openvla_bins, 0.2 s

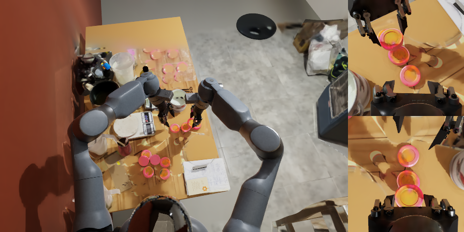R 99 34 1233, -18 51 84, -13 -86 50, 57. L -16 29 1216, 32 58 75, -38 80 -46, 67. Camera 1146, 1 -50 -87

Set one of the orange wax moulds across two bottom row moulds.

128 133 136 128 128 128 104 128 128 128 128 128 128 167
